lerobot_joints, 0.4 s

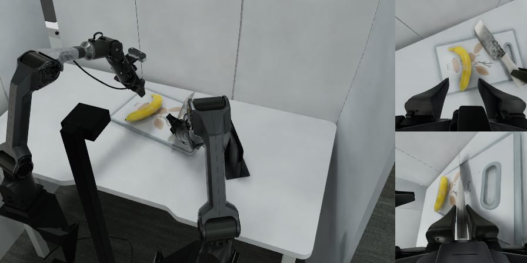R joints 32 121 -53 -18 -31 66, 405 -21 54, 62 57 -54, 2 -70 -72, 18. L joints -15 115 -93 -4 51 10, 462 158 135, 32 -15 -93, -40 -91 1, 64. Camera -589 -472 1029, 69 26 -67, 35 -94 0
{"right_j1.pos": 31.8, "right_j2.pos": 121.4, "right_j3.pos": -52.7, "right_j4.pos": -18.2, "right_j5.pos": -31.1, "right_j6.pos": 66.3, "right_grip.pos": 18, "left_j1.pos": -14.9, "left_j2.pos": 115.1, "left_j3.pos": -92.9, "left_j4.pos": -4.5, "left_j5.pos": 50.6, "left_j6.pos": 10.2, "left_grip.pos": 64}

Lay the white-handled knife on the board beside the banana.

{"right_j1.pos": 32.0, "right_j2.pos": 121.2, "right_j3.pos": -52.8, "right_j4.pos": -17.9, "right_j5.pos": -30.6, "right_j6.pos": 66.2, "right_grip.pos": 35, "left_j1.pos": -14.9, "left_j2.pos": 115.1, "left_j3.pos": -92.9, "left_j4.pos": -4.5, "left_j5.pos": 50.6, "left_j6.pos": 10.2, "left_grip.pos": 64}
